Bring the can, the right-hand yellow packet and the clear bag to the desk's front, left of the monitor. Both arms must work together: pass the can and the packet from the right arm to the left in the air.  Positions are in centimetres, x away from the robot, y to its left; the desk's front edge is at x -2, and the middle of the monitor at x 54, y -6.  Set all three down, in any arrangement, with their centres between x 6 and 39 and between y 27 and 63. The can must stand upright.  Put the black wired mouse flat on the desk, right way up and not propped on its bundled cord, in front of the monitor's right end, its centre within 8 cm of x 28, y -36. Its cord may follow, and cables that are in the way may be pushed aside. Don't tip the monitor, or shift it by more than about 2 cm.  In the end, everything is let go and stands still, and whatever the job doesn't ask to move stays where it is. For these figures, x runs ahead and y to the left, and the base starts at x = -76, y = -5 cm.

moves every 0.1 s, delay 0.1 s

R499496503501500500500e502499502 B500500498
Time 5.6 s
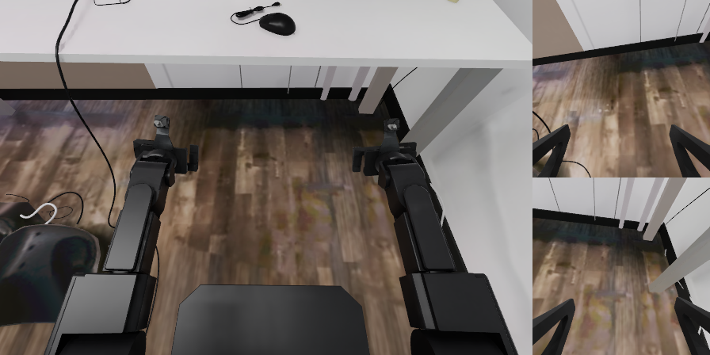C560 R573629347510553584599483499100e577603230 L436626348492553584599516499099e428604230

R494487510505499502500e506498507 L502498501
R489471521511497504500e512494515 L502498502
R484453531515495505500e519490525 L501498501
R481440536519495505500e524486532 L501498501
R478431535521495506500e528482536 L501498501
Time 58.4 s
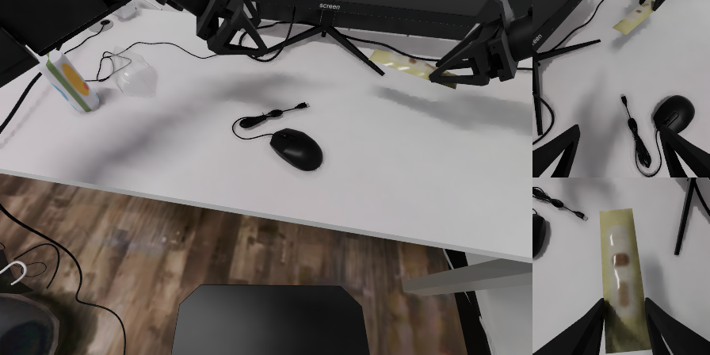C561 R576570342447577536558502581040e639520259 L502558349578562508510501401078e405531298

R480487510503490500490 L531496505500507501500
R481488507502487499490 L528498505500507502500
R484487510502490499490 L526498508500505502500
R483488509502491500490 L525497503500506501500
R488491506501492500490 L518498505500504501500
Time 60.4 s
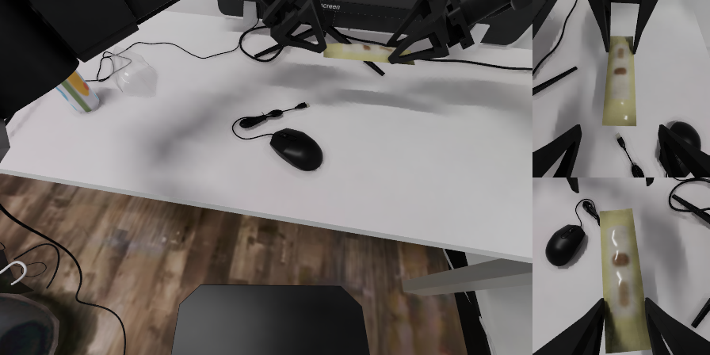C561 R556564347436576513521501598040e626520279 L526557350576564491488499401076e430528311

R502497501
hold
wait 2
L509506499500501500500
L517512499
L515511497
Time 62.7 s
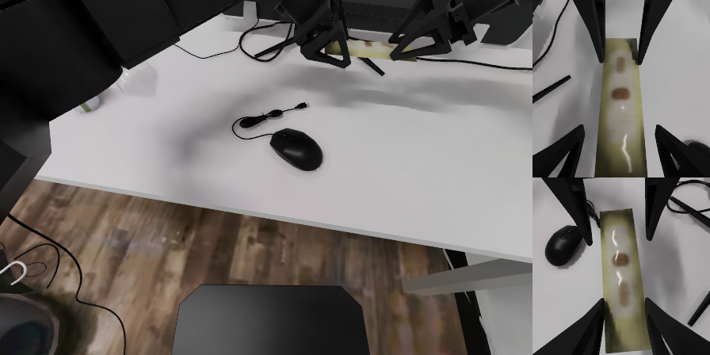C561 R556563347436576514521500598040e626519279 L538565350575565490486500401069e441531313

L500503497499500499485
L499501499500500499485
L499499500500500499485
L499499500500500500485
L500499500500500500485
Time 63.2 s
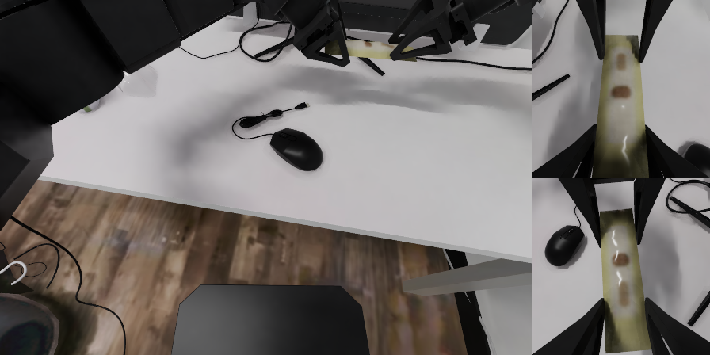C561 R556563347436576514522500598040e626519279 L538566350575565490487500401042e441532313

L500499500500500500485
L500499500500500500485
L500499500500500500492
L500499500500500500492
L500499499500500500492
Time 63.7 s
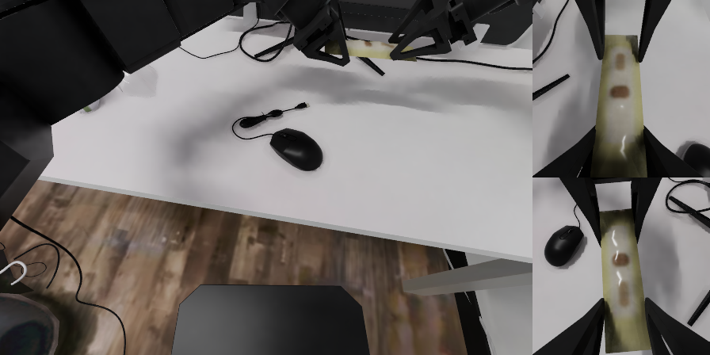C561 R556563347437576514522500598040e626519279 L538566349575565490487500401040e441532313

hold
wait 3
R500501500500500500536
R500501500500500500536
R500500500500500500527
R500500500500499500507
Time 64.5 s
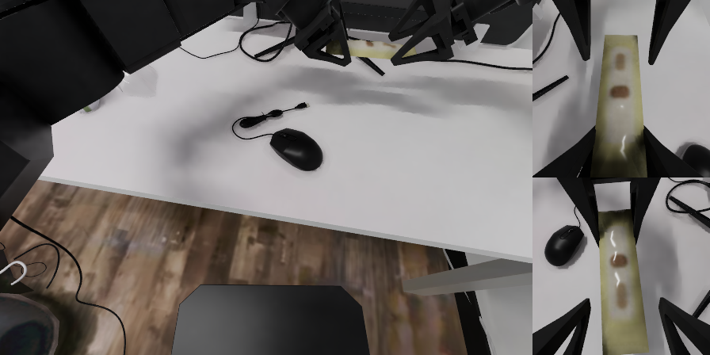C561 R556563347437576514522500598071e626519279 L539566349575565489486500401040e441532313

R499500500
hold
hold
R504497500 L485500504
R507494499 L471500506
R506492498500502500500 L458500510
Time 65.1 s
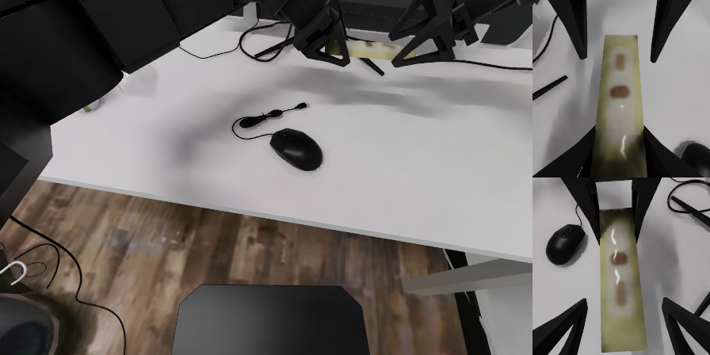C561 R556562347436576513520500598074e627519279 L537566349575565489485500401040e439532312

R507493496501503500500 L456500509
R504495492 L460499506500498500490
R495499488500501500500 L462499501500497500490
R488502488500503500500 L461500497500495500490
R485505483500501500500 L459501494500496500490
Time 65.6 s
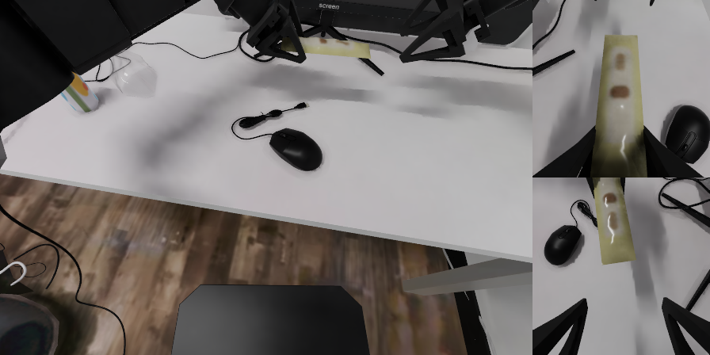C561 R558560346438576518528500596074e629518276 L517566352575566492489500401040e425531309

R485506482500501500505 L461502489499495500490
R486509483500502500505 L463500488500494500490
R486510481499501500500 L464499484501495500490
R486510481499501500500 L464501483500493500490
R486509482500502500500 L465501481500493500490
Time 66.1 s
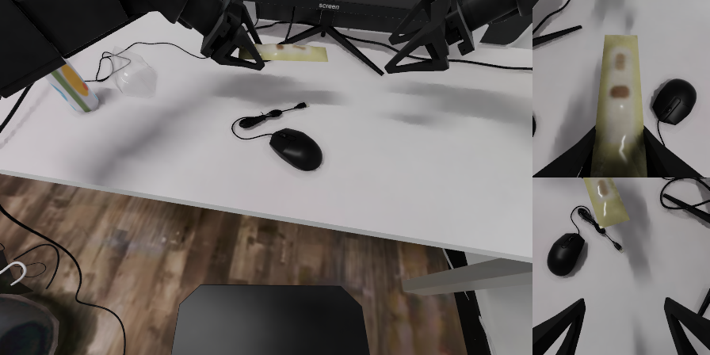C561 R553562342439576523534499594079e631519273 L499568348575566500500499400040e407532300

R486509482500502500500 L466500479500494500490
R490506485 L480499487500497500490
R490506486500499500500 L480498487500496500490
R490507487500502500500 L473499486500493500490
R487509482499502500500 L463501480500493500490
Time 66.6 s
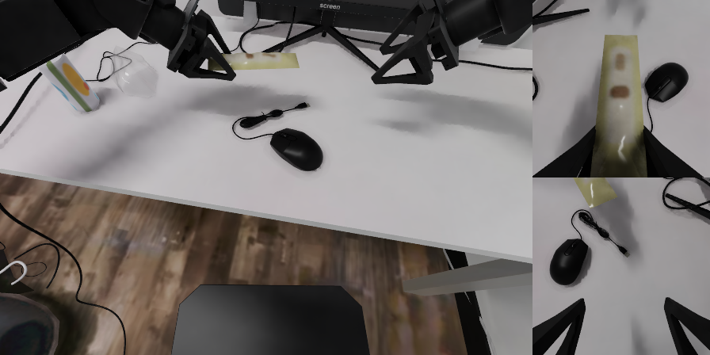C561 R548564338441576527540499591079e632520272 L486568342574567507511499401040e394532289

R491507485 L475500488500495500490
R490507485499499500506 L480498488501496499490
R489508487500502500506 L476497486501494499490
R485510482499502500500 L465500482500492500490
R489508483 L475500489500495500490
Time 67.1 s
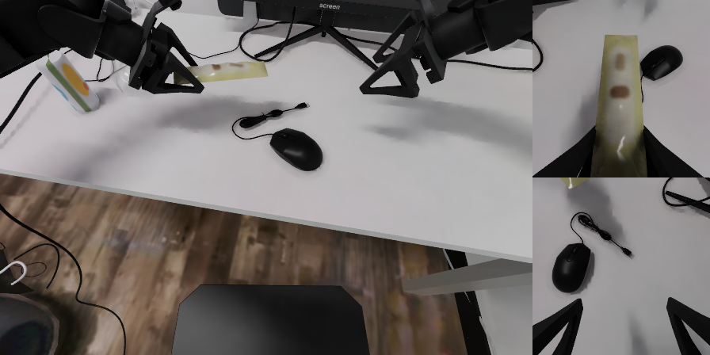C561 R544567335442576531546499589084e632522271 L472570335572568515521498402040e383531277

R489507484499499500500 L480498489501496499490
R488508486500502500500 L475498487501494499490
R485510482499501500500 L464501482500492500490
R487508483 L475500490500494500490
R487507485500499500505 L479499489501495500490
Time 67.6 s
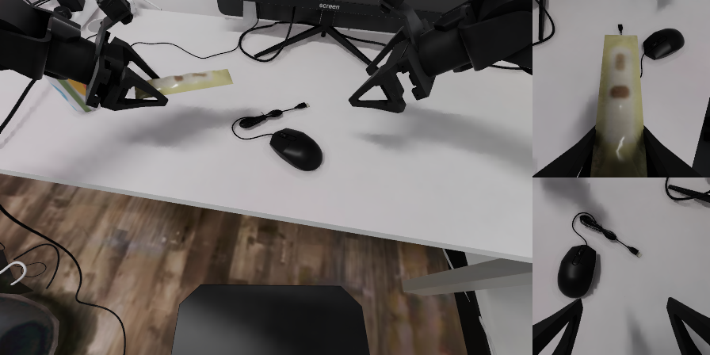C561 R541569331444576534551500586084e632524272 L458570329569569522532498405040e374527263

R485507486500502500505 L475498487501494500490
R481510479498501500500 L464501482501492501490
R484507482 L475499491501494501490
R484506483500498501500 L478500489500495501490
R485507485500501500500 L475499487501494500490
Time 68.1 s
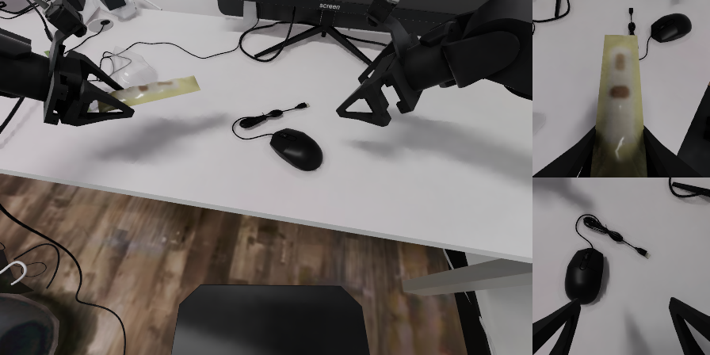C561 R537571328447575538557498582089e630526274 L446571323566569529541498409040e368522249

R482511480498500500500 L465501483500492501490
R479509478499500501500 L462506486500492502490
R480509479499501501500 L466509488501493500490
R481508478499500501500 L470511489500494500490
R481509479499501500506 L468517493499494501490
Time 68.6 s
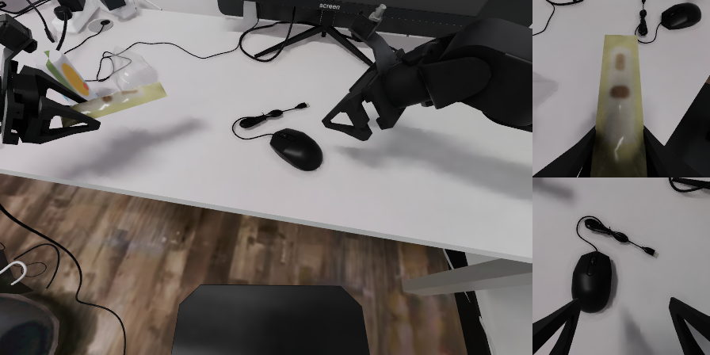C561 R532574324450575542563499577089e628530277 L432572318563569536550500414040e366517239

R479509478499502500506 L468524496499494501490
R480508479 L472523498498494502490
R480508478499498501500 L473525500498495502490
R485508482499502501500 L475525504500497501490
R484507481 L478524502498497501490
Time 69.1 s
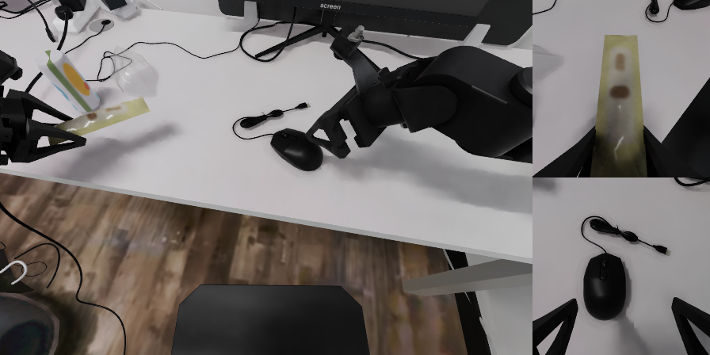C561 R526578320454575547569498572094e623534282 L423581316561569539554501416040e365515235

R485505482499498501500 L483521504499497500490
R491503489 L488519505
R488505486499499501500 L488523504
R490504487 L491520504
R491503488 L492515505
